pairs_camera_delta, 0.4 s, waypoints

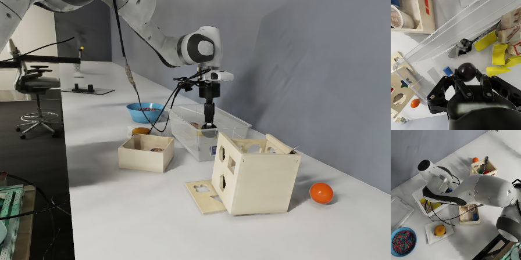R 51 -1 958, 2 99 16, 9 -16 98, 56. Camera 356, 5 -95 -31

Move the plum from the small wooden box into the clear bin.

position x=+11 y=+23 z=+9 rotation rx=-0.8 ry=-1.7 rz=-1.1 grip=-40
